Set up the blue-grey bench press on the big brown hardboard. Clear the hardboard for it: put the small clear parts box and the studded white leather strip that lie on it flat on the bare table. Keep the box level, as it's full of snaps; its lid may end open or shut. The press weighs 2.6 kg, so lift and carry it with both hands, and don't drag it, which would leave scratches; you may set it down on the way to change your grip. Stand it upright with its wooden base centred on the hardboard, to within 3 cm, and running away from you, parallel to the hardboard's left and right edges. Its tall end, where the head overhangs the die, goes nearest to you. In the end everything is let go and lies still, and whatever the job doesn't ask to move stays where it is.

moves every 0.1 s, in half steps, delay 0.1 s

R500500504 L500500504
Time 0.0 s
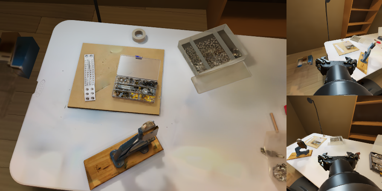C565 R609664292473558577594501533103e598636151 L387664303535557574590501457104e384635160

R501500507 L501500507
R500500509e513458498 L500500509e487460500
R500500504e510458494 L500500504e490458497
R501506498 L496504498
hold
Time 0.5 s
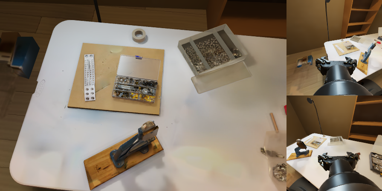C565 R609664293473558577594501533103e599632150 L387664304535557574590501457104e382630161

hold
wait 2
R494504508500498500460 L506506510497498501460
R487510516500496500460 L513512518497496501460
R483510518500496500460e520464509 L523512517497498501470e482462508
R483510518500496500460e523454508 L521512516496498500489e479448509
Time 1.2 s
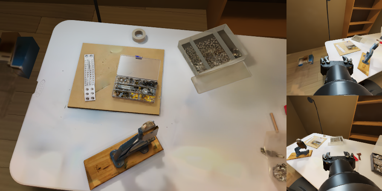C565 R607665296471558576594501534069e601631152 L388665307533558575591501460071e381629162

R481516515498494499460 L519518515493498501500
R479514518500494500460 L520516518495498502500
R481512519500494500472 L522516519495498502500e478464520
R485508515500496500485e520468513 L519512515e480450516
R487508516500496500500e520462513 L517514511495498502500
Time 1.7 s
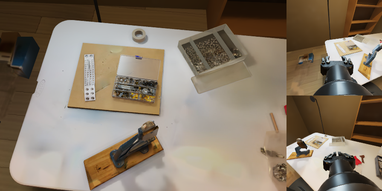C565 R603667300468558575592501539008e606625155 L392669312530561573593500462066e375620166

R485514515 L517514516495496502500
R483512518500496500500 L524514519495498502500e479466527
R479514518500494500500 L522514519496498500500e477454531
R482510520e522482523 L519516515495498502500
R485510519500496500500e522478523 L518516517495496502500
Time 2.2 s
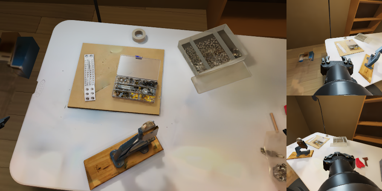C565 R599670305466558574591500542003e611621159 L395672316526564572594499466066e370612173

R483514516498494499500 L520514518
R483514518499494502500 L523514517496498500500e480478533
R483514518 L520514518495496502500e480474537
R488512518500496500500 L521514516495498502500
R483510518 L519514515495498502500
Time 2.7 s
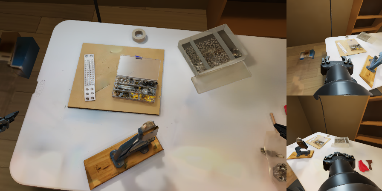C565 R594673310462558572589501546003e616618165 L399675322523568570595499470066e365610181

R484510521500496500500 L518514517495498502500
R481510519500494500500 L522514519496498500500
R484510521 L519516519496496500500
R485510519500496500500 L517514516495496502500
R483510518500494500500 L518514517
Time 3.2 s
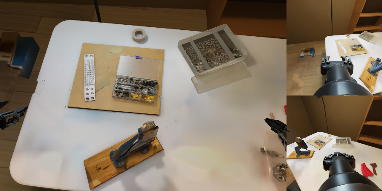C565 R590676315460558571587501549003e621618172 L403679326520571568596499473066e361611191

R485510519 L519514519497498501500
R484510521500496500500 L517514518496496500500
R482510520502494501500 L517514518495496502500
R485510519 L516514517495496502500
R486512518500496500500 L516514517495496502500
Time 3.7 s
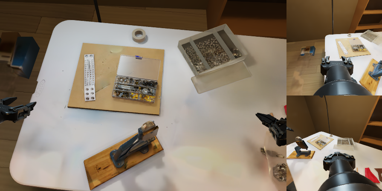C565 R586679320457558569585500553003e625617179 L408682331516573566597499477066e357612201

R483510518 L513514518
R484512521500496500500 L515514519496498500500
R482512520500494500500 L515514519495496502500
R485510519 L515514519495496502500
R487510520500496500500 L516514517496496500500
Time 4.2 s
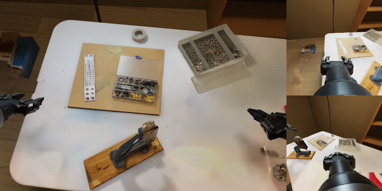C565 R581682325454558567583500556003e628616187 L412686336513576563598499480066e355613213

R483510518500494500500 L512514520497496501500
R485512519 L515514519496496503500
R485512519500496500500 L515516519495496502500
R485510519 L516514517496498500500
R487510520500496500500 L511516517496496500500
